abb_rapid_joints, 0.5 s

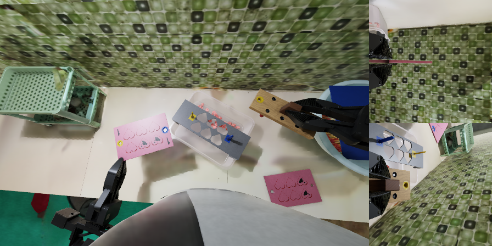R joints 33 -17 -34 -143 -10 30 79, 292 -214 238, 45 79 -43, 87 -49 0, 18. L joints 83 35 -4 -123 110 -16 -60, 128 270 168, 98 -18 0, 0 0 100, 5. Camera 144 44 607, 26 8 -96, 6 -100 -6
T_ROB_R: MoveAbsJ [32.7,-16.7,-34.0,-143.1,-9.6,29.7,78.6], vmax, fine, tool0;
T_ROB_R: g_MoveTo 18.0;
T_ROB_L: MoveAbsJ [83.3,35.2,-4.3,-122.7,109.9,-15.7,-59.6], vmax, fine, tool0;
T_ROB_L: g_MoveTo 5.0;

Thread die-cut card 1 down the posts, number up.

T_ROB_R: g_MoveTo 0.0;
T_ROB_L: MoveAbsJ [82.0,44.0,-0.7,-129.6,107.4,-12.6,-49.8], vmax, fine, tool0;
T_ROB_L: g_MoveTo 0.0;
